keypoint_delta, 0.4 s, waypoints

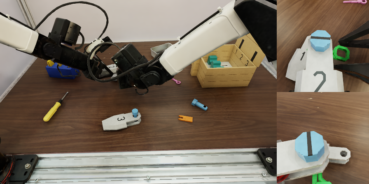R -57 396 541, -31 53 79, 94 7 33, 39. L -130 366 542, 66 64 39, 52 -1 -86, 49. Camera 454, -2 66 75, 100 3 0

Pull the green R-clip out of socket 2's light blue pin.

R498499507495497498503497503 L500500500477500537523500463
